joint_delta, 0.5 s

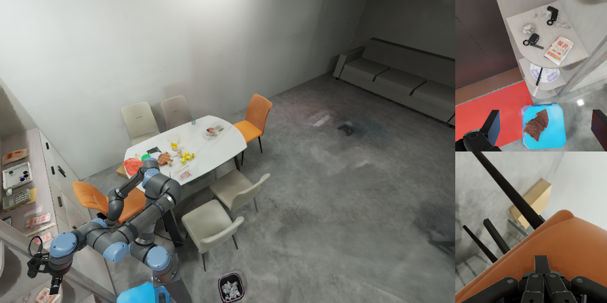R joints -85 -214 -22 -58 27 -8, 640 -624 -550, -11 -91 -41, 51 -40 76, 0. L joints -45 -54 -109 -84 70 41, 378 363 426, 50 1 -87, -2 -100 -2, 88. Camera -242 836 1470, -21 -68 -70, -96 29 0

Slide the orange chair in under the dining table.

R494494507463494531500
